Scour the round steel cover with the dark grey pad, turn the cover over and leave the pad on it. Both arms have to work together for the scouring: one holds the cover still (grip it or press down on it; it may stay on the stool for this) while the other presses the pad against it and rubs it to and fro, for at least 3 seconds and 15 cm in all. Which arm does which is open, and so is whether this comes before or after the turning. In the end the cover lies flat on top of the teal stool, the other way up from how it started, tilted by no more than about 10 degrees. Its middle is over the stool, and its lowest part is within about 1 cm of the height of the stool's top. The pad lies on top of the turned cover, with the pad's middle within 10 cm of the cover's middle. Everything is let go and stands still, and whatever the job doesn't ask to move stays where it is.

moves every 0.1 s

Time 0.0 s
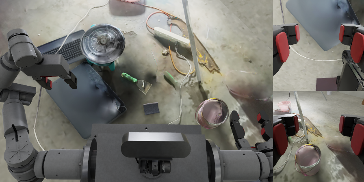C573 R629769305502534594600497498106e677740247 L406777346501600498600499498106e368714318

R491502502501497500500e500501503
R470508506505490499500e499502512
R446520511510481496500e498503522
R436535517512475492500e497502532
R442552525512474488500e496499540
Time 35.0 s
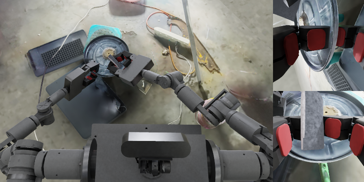C573 R464828405438557554566502575001e583749300 L441835397550551570466586462000e354754263

R510502509
R511501510501502499500
R508500507
R508501507e505496506
R509502510500502500500e504495507
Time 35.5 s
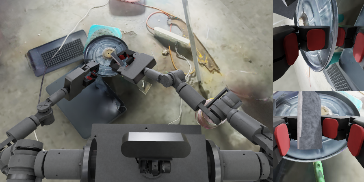C573 R469828409440557556569501572001e584748301 L442835397550551570466586462000e354754263

R508501509
R499501500500500500500
R491501494500498500500
R490500492
R490499491500498500500
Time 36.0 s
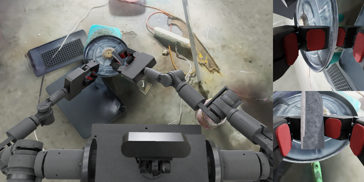C573 R468828409440557556569500573001e584747302 L441835397550551570466586462000e354754263

R490501490
R489500490500498501500
R490500490
R490500491499498500500
R490501491
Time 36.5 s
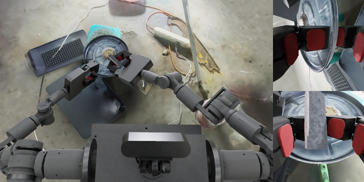C573 R462829404438557554566500575001e582747301 L441835397550551570466586462000e354754263

R489500490500499500500
R489500490500498500500
R490500491
R490500490500498500500
R490500490
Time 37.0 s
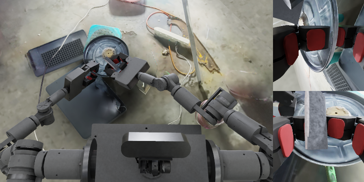C573 R457829399436557552563500577001e579746300 L441835397550551570466586461000e354754263

R490501491500498500500
R498501500
R506500508500501500500
R509500509500503500500
R510501510
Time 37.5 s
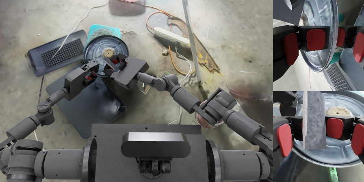C573 R457829400436557552564501577001e579746300 L441835397550551570466586461000e354754263

R510501511500501500500
R509501510500502500500
R510501510
R511501510500502500500
R511501510
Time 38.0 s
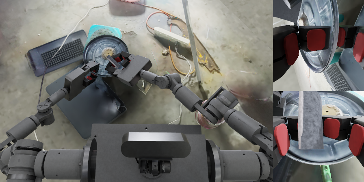C573 R462829405438557553566502575001e580746301 L442835397550551570466586461000e354754263

R510500509501501499500
R510501509500502499500
R510501510
R509500510500502500500
R510500510
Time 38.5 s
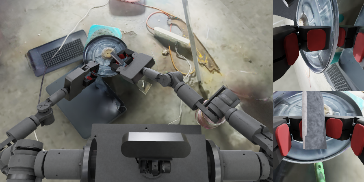C573 R467830410440558555569502573001e581745303 L441835397550551570466586461000e354754263

R510500509501501500500
R502501501
R492501493500499500500
R489501492
R488501492500498500500
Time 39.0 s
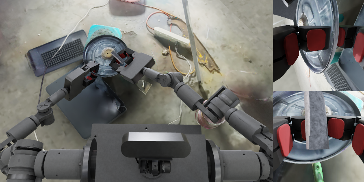C573 R466830410440557556568500573000e581745302 L441835397550551570466586462000e354754263

R489501491
R490500491500498500500
R490500491
R489500491499498500500
R489500492
